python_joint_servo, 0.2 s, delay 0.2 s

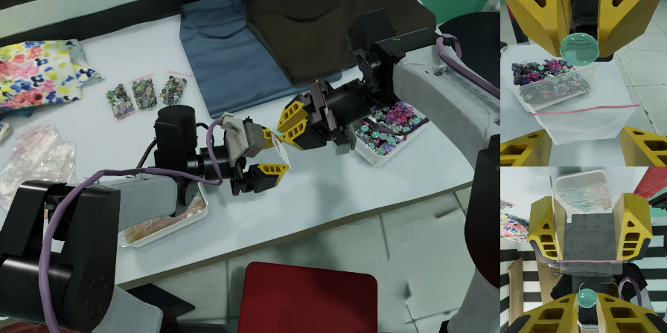R joints 18 108 84 -55 -64 102, 316 27 192, -20 88 -43, -98 -21 1, 13. L joints -7 95 33 27 64 31, 310 43 123, 25 -94 -25, -96 -26 2, 48. Camera -4 -2 745, 42 13 -90, 5 -99 -12
right.servo_j([0.308, 1.893, 1.468, -0.960, -1.121, 1.781])
right.gripper.move(0.013)
left.servo_j([-0.116, 1.650, 0.572, 0.469, 1.116, 0.545])
left.gripper.move(0.048)

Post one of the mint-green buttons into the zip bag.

right.servo_j([0.315, 1.882, 1.471, -0.955, -1.137, 1.790])
right.gripper.move(0.010)
left.gripper.move(0.044)
